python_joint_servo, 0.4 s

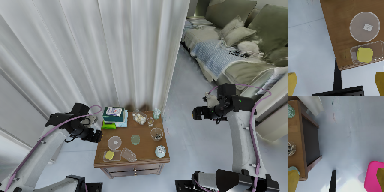R joints -13 78 97 -84 -5 -10, 276 -357 293, 43 0 -90, -2 -100 -1, 94. L joints -10 69 70 -78 0 1, 219 269 194, 22 -4 -97, -20 -98 0, 94. Camera -89 -11 822, 70 -3 -71, -2 -100 2
right.servo_j([-0.220, 1.362, 1.687, -1.458, -0.089, -0.179])
right.gripper.move(0.094)
left.servo_j([-0.173, 1.209, 1.220, -1.357, 0.004, 0.023])
left.gripper.move(0.094)

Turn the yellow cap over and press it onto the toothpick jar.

left.servo_j([-0.508, 1.310, 0.924, -1.129, -0.018, -0.220])
left.gripper.move(0.069)
